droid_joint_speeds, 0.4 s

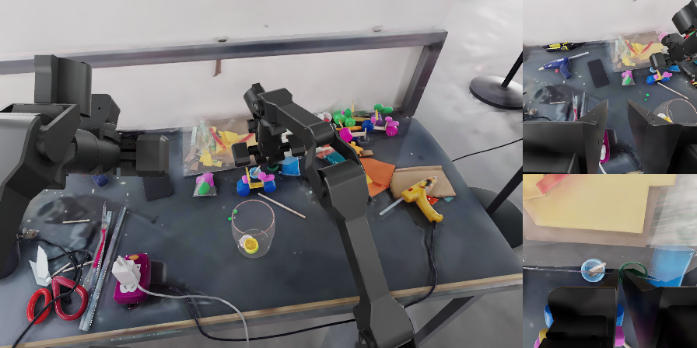R joints 16 139 121 -61 2 10, 499 -95 30, 20 1 -98, 10 -99 1, 3. L joints -10 68 85 -65 -1 -1, 294 181 295, 65 -11 -76, -16 -99 1, 22. Camera -132 3 699, 66 -9 -74, -13 -99 0

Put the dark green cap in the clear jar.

[0.13, -0.51, -0.30, -0.21, -0.01, -0.02, 1.00, 0.00, 0.00, 0.00, 0.00, 0.00, 0.00, 0.75]
